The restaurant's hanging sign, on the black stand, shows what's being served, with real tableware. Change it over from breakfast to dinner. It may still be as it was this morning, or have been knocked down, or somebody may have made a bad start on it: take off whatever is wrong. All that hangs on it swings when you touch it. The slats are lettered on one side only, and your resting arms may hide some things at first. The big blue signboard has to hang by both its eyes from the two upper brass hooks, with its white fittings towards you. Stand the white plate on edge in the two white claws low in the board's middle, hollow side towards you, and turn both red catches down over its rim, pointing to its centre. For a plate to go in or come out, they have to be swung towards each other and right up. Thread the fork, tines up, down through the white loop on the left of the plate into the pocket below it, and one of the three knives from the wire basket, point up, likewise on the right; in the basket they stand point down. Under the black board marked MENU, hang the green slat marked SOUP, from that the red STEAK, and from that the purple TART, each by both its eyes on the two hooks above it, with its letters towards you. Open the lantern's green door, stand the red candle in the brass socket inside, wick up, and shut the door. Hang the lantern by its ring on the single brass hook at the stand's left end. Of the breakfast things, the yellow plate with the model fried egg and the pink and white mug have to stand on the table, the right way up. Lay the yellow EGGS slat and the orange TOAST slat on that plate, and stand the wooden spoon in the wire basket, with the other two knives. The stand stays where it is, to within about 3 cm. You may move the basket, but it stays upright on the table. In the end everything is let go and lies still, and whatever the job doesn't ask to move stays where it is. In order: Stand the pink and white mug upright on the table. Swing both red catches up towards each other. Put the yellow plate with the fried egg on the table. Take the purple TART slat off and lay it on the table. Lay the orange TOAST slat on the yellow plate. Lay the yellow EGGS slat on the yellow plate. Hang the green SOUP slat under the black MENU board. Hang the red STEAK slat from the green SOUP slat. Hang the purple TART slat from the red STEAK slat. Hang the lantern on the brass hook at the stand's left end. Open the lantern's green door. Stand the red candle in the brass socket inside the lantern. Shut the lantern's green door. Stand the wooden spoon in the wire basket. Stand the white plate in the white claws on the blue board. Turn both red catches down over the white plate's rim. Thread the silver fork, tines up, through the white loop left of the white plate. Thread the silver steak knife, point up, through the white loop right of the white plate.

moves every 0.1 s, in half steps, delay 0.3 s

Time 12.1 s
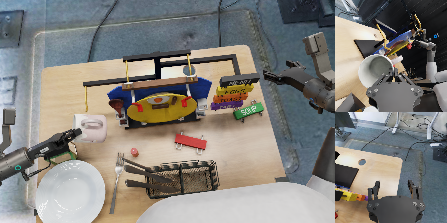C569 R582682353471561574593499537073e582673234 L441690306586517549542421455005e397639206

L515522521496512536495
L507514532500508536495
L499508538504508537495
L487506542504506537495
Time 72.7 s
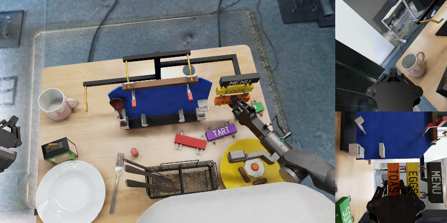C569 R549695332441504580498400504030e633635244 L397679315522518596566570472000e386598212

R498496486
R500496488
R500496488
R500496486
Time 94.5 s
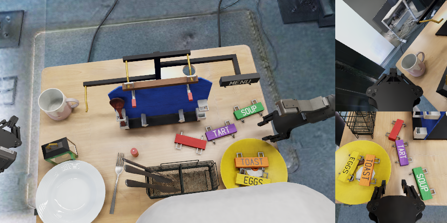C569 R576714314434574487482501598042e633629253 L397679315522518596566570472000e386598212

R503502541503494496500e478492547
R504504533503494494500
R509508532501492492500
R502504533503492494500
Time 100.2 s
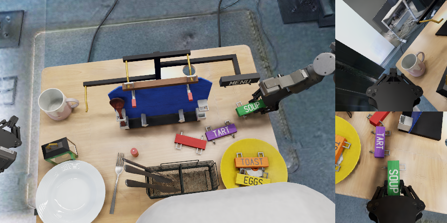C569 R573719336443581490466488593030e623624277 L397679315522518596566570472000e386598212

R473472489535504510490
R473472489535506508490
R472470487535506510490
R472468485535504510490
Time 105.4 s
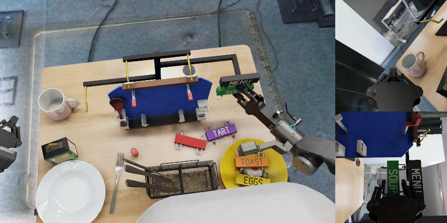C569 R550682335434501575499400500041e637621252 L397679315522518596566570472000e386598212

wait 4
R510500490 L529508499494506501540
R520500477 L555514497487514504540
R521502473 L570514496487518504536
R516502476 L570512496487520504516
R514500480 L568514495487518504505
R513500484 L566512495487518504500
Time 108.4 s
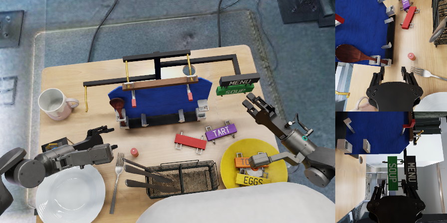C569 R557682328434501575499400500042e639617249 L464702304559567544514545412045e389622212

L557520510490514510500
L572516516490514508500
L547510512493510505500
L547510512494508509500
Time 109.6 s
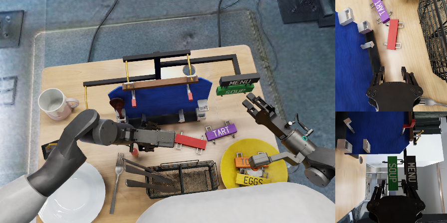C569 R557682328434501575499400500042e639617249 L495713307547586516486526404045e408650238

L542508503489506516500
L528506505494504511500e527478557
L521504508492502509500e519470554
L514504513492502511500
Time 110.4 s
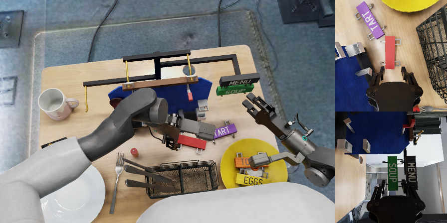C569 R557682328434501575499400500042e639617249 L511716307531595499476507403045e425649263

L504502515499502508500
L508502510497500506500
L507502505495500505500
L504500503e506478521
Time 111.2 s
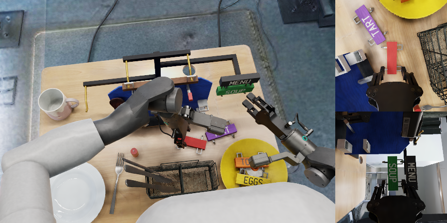C569 R557682328434501575499400500042e639617249 L515717309525596492475499403045e431642272

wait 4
L502512500
L504524499
L507532493
L507530493e508500503
L505518495e503492507
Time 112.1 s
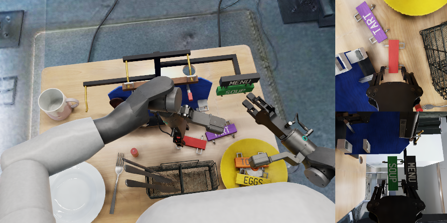C569 R557682328434501575499400500042e639617249 L515719310524597493475500403045e431642273

L502514498
L506514499
L507516495
L505514495
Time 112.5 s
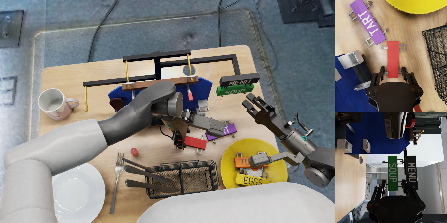C569 R557682328434501575499400500042e639617249 L516723309524597493475500403045e432642273

L505514495
L505514495e502496502
L505516495500500500500e501496504
L502510500
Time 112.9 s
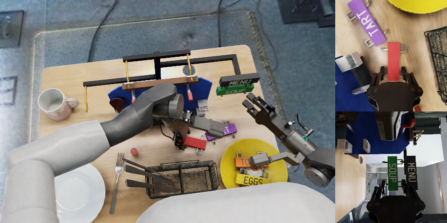C569 R557682328434501575499400500042e639617249 L516726309524597493475500403045e434643273

L502502498500500500460
L503500496500500500460
L503500496500500500468
L503500496500500498471
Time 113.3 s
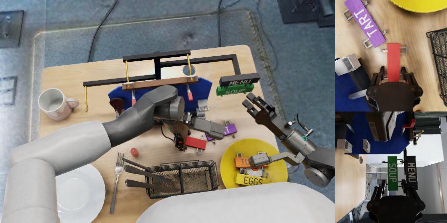C569 R557682328434501575499400500042e639617249 L517728309524597494475500403038e434643274

L503500496500500498471
L503500496500500500471
L503500496
L503500496
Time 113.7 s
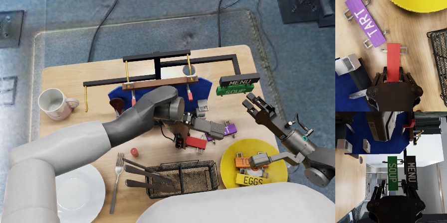C569 R557682328434501575499400500042e639617249 L517728309525597494475501403030e434643273

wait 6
R495492493509496495500 L500474498
R493482485517494493500 L501448496498500498490
R491478484520494491500 L500428498497500493490
R488478486522494492500 L499424496495500491490
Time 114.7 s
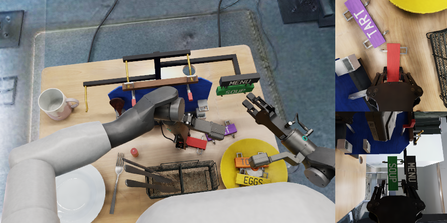C569 R556681327433500574498400497042e639617248 L517727307524597494475500403030e433642274

R490480490519494493500 L499436494497500493490
R489482492517496495500 L496436497497498493490
R489480496519496493500 L497430495496498489490e469462505
R487480496520494491500 L496424499496498487490e464456506
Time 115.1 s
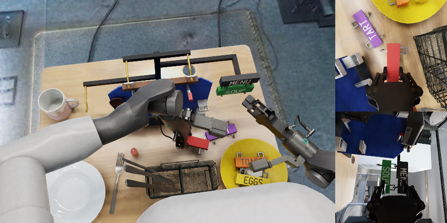C569 R554677325430494571492402484042e639616248 L517715305528596491475498403030e429638274

R492484499513496496500 L493450505
R494484501513496496500 L489448504497498491490
R490480498519496493500 L486434500494496485490
R488476500522496492500 L483424507497494483490
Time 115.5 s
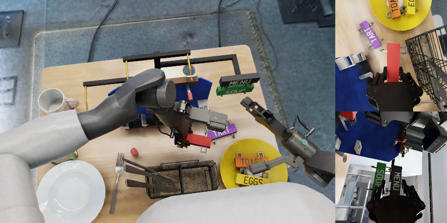C569 R552674323427489568488405471042e639617249 L517703304534593487475496403030e423632275

R492484501515496496500 L489448506498496489490e470468495
R492484501515498496500 L492446509498498487490e472466495
R490480498519496493500 L488436512497498483490
R488476500521496494500 L487424516496494479490
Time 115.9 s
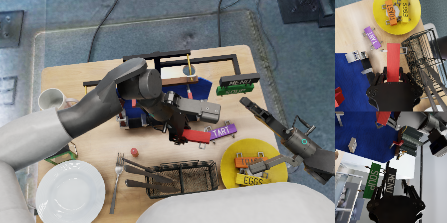C569 R550670322425484564485410460042e639617249 L515691303543589485477494403030e417629272

R491484503515498496500 L492448513498496487490
R492486501515496496500 L495448515500496488490e483472495
R490480498519496493500 L501434516499496482490e481468495
R488476498521496494500 L498426526501496482490
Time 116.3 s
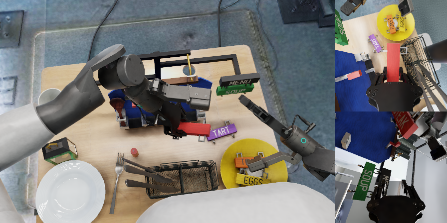C569 R548667321422480560482416448042e639617249 L513679304553583483479493403030e412624270

R492484499515498496500 L499448518500498488490
R492484501515498496500 L502448523500496488490
R488480498521496494500 L506436525501496482490
R488478498523496494500 L507426532501496480490
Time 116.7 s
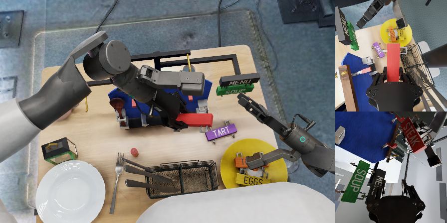C569 R546663320420475555480425437042e639618250 L513666307563576483480494402030e409620269

R494486501513498496500 L503454521500496488490e494476501
R492482499517496495500 L504452523502496488490e493474503
R487474496528496493500 L505442527502496486490
R492480501521498494500 L504450523502496488490
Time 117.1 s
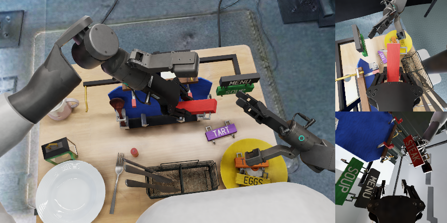C569 R544660319417472549479434428042e638618251 L515654310572568483481496402030e408619269

R488480498523496494500 L503460517502498490490
R485472493532494491500 L506460515502498488490
R483468493534494492500 L504472513501498492490
R485470493536496492500e498508500 L501488508e496480501
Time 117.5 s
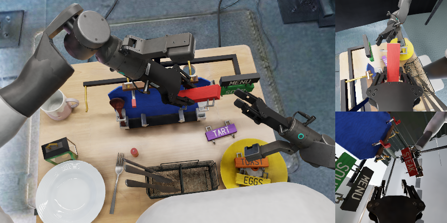C569 R542656318415469542479447418042e638618251 L516647314576563485483498402030e408616269

R485470493536496494500e498510500 L499494504e496478501
R487472492534496494500 L495498507
R485474491532494493500 L497496506
R487472494532494493500 L499496504
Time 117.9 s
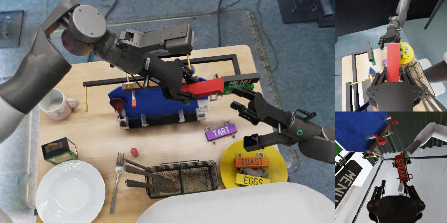C569 R539650315411465530480470407042e638619252 L517643315579559485483498402030e408615269

R486476498525498496500 L499496504
R486482502514500498500 L499496504
R484486501510498500500 L499496504e496482499
R486488502506498501500 L497496504e494480499
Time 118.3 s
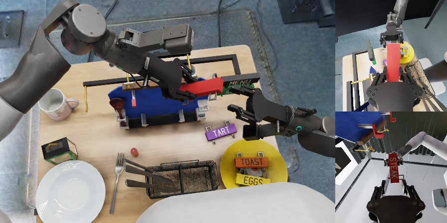C569 R536646312408465518483493402042e637619253 L517643315579560485483499401030e408614269

R487490504 L495498505
R487492504 L497498504
R487492504
R487492504
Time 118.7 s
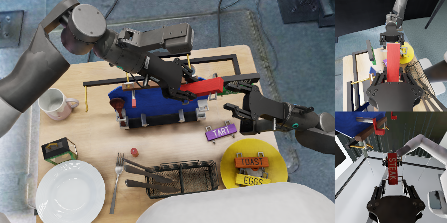C569 R533644313408464516484499401042e637620254 L517643315579560485483499401030e407612269

R489492502
R494494501e499508494
R498496502e499508492
hold
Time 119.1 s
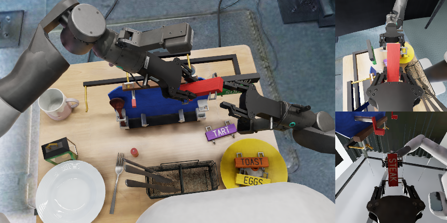C569 R531643313408464516484499401042e637620254 L517643315579560486483499401030e407611269

hold
hold
hold
hold
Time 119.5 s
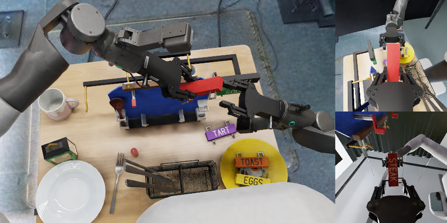C569 R531642313408464516484499401042e636622254 L517642316579560486483499401030e407611269

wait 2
R486494502
R471488505502500500500
R479486504
R483488505
R481490507
R481488505
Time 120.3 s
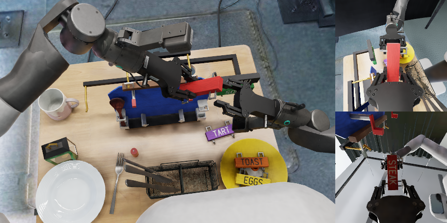C569 R527641313408464515484499401042e636623255 L517642316579560486483499401030e407611269

R487490504
R489492504502502502500
R489492504
R489492502
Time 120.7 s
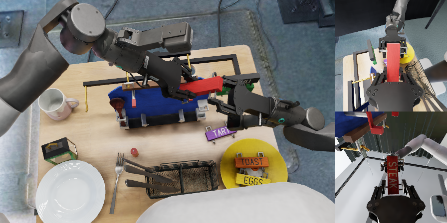C569 R524639314408464515484500401042e635624256 L517642316579560486483499401030e407611269

R489492502
R489492504
R493494505
R497496504502500500460
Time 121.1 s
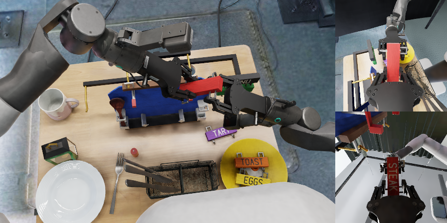C569 R522639314408463515484500401042e634625257 L517642316579560486483499401030e407611269

R500498502500500500460
R500498500500500500471
R500498500500500500471
R500498500500500500471
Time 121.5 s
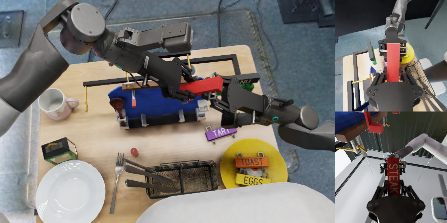C569 R520638315408463515484500401030e634625257 L517642315579560486483499401030e407611269

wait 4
L500500500500500500514
L500500500500500500514
L500500500500500500512
R502502502
hold
hold
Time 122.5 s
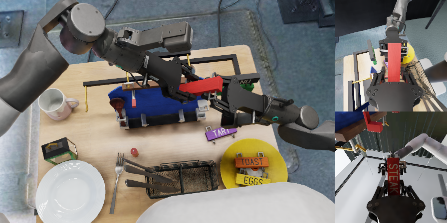C569 R520637315408463515484500401030e634625257 L517642316579560486483499401042e407611269

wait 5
L487490502
L473480503
L464472510
L464470510
L468474509
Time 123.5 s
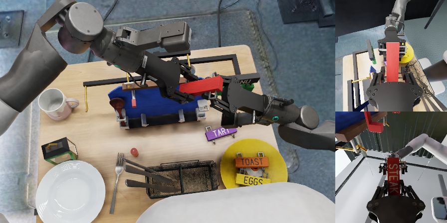C569 R520638315408463515484500401030e634625257 L514641316579560485483498401043e406610268

L472476507
R510510502491502503490 L485486506e491474492
R520520503481504505490 L497494504e494476497
R528534505473506503490 L498504502
